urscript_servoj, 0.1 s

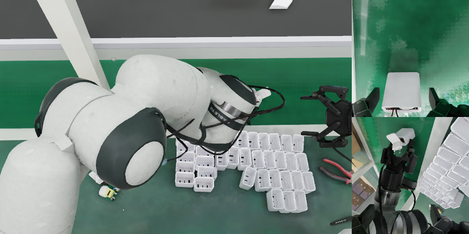R joints 44 -71 -89 -152 -20 128 53, 391 -325 225, 31 78 -55, -82 -7 -56, 89. L joints -24 48 -26 -99 -81 179 -67, 539 -255 31, 25 -59 -77, 93 37 1, 80. Camera 71 1 951, 41 -1 -91, -2 -100 0
servoj([0.7673, -1.2447, -1.5586, -2.6475, -0.3468, 2.2421, 0.9179]) # right
rq_move(0) # right
servoj([-0.4137, 0.8425, -0.4494, -1.7301, -1.4209, 3.1207, -1.1644]) # left
rq_move(26) # left

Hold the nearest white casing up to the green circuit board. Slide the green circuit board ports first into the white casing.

servoj([-0.3458, 0.7130, -0.4955, -1.8724, -1.4965, 3.1098, -1.1082]) # left
